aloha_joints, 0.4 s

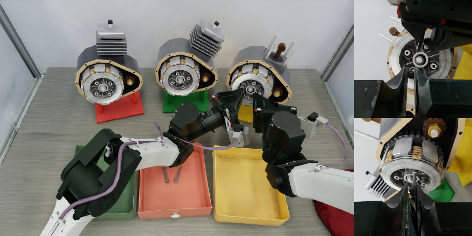R joints 15 96 40 48 27 83, 468 -225 179, 97 -21 -12, -16 -16 -97, 9. L joints -42 143 95 62 24 67, 482 -175 185, 39 -89 22, -20 -31 -93, 9. Camera 4 0 709, 60 1 -80, 2 -100 0
[-0.737, 2.494, 1.656, 1.075, 0.420, 1.175, 0.09, 0.259, 1.668, 0.700, 0.833, 0.474, 1.446, 0.10]

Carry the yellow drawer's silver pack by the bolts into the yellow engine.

[-0.741, 2.493, 1.661, 1.071, 0.414, 1.178, 0.34, 0.257, 1.670, 0.696, 0.843, 0.467, 1.441, 0.00]
